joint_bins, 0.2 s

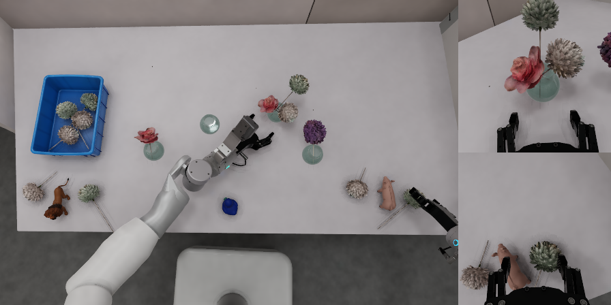R joints -29 51 30 -105 98 49 -29, 363 -523 89, 64 -4 -77, -43 -85 -31, 66. L joints -43 13 62 -53 -43 6 -7, 595 -120 30, 62 -68 -39, -74 -67 0, 72. Camera 295 -15 895, 25 -1 -97, -4 -100 0

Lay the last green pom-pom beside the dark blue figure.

133 134 122 117 144 121 107 233 127 127 128 130 128 127 128 255
